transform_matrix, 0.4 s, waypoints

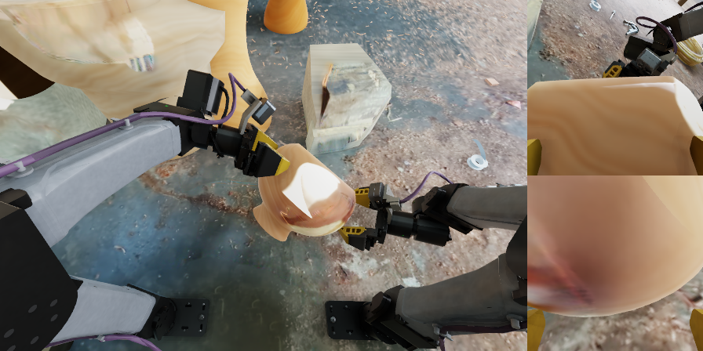R 227 -197 59, 33 88 -35, 89 -41 -19, 93. L 307 -19 196, -5 -93 -36, -80 -18 58, 93. Camera 58 4 571, 47 1 -88, 2 -100 -1
right matrix: 0.311 0.890 0.334 0.227 0.245 -0.415 0.876 -0.197 0.918 -0.191 -0.348 0.059; gripper: 0.093
left matrix: 0.601 -0.798 -0.047 0.307 -0.311 -0.179 -0.933 -0.019 0.736 0.576 -0.356 0.196; gripper: 0.093

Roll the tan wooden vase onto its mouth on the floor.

right matrix: 0.282 0.907 0.313 0.243 0.243 -0.383 0.891 -0.190 0.928 -0.175 -0.328 0.064
left matrix: 0.663 -0.744 -0.086 0.313 -0.320 -0.178 -0.930 -0.020 0.677 0.645 -0.356 0.184
